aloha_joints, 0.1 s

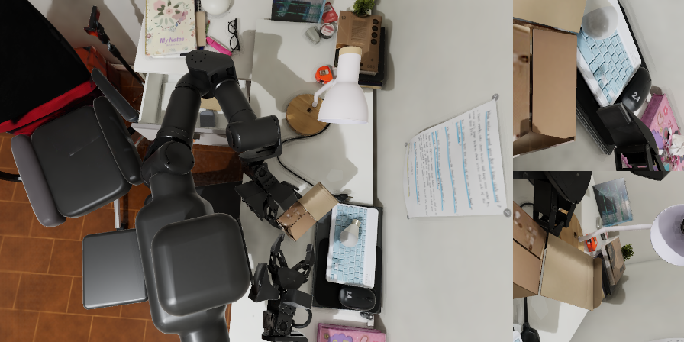R joints -76 -91 108 -163 -75 -1 -18, 266 -41 150, 54 81 -23, 79 -58 -19, 79. L joints 133 116 135 -153 105 53 29, 278 22 93, 36 -71 -60, -90 -44 0, 87. Camera 173 37 916, 5 18 -98, 96 -26 0
[2.329, 2.028, 2.360, -2.665, 1.829, 0.929, 0.501, 0.83, -1.324, -1.587, 1.890, -2.849, -1.307, -0.017, -0.319, 0.75]

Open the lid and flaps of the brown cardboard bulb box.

[2.329, 2.028, 2.360, -2.665, 1.829, 0.929, 0.501, 0.69, -1.312, -1.587, 1.902, -2.860, -1.302, -0.024, -0.335, 0.77]
